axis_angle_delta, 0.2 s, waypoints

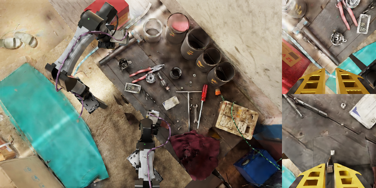R 198 -79 13, 52 34 -78, 55 -84 0, 8. L 280 298 243, 17 -19 -97, -72 -69 1, 11. Camera 133 -74 1301, 8 10 -99, 76 -65 0

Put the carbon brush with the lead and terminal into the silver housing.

right position: -0.5 -0.4 3.2; rotation: -0.75 0.67 -0.01 0.3; gripper: 0.0
left position: 0.0 0.0 0.0; rotation: -0.88 0.47 -0.09 0.1; gripper: 1.0
